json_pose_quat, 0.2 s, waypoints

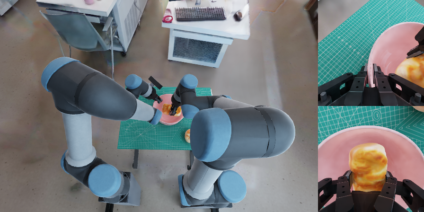R 425 -28 89, 3 20 -98, -98 19 1, 50. L 497 49 78, 21 -47 -86, -77 -62 15, 8. Camera -94 49 1002, 51 0 -86, 4 -100 2
{"right": {"position": [0.425, -0.028, 0.089], "rotation": [0.075, -0.634, 0.767, 0.066], "gripper": 0.050}, "left": {"position": [0.497, 0.049, 0.078], "rotation": [0.178, 0.878, -0.397, 0.200], "gripper": 0.008}}

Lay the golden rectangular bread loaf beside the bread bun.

{"right": {"position": [0.425, -0.036, 0.115], "rotation": [0.078, -0.630, 0.770, 0.065], "gripper": 0.010}, "left": {"position": [0.497, 0.050, 0.075], "rotation": [0.177, 0.879, -0.396, 0.197], "gripper": 0.000}}
